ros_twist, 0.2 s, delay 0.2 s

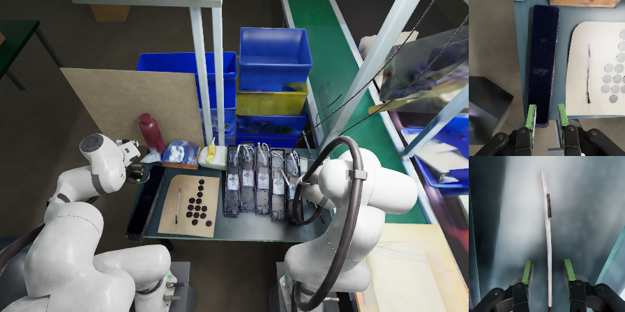R 362 -431 -3, 1 0 -100, 29 -96 0, 38. L 356 399 251, 17 0 -98, -3 -100 0, 26. Camera -140 -10 1197, 54 -1 -84, 0 -100 1

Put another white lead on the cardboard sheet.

right_twist: {linear: {x: 0.000, y: 0.000, z: 0.000}, angular: {x: 0.00, y: 0.00, z: 0.00}}
right_gripper: {position: 0.000}
left_twist: {linear: {x: 0.000, y: 0.000, z: 0.000}, angular: {x: 0.00, y: 0.00, z: 0.00}}
left_gripper: {position: 0.026}
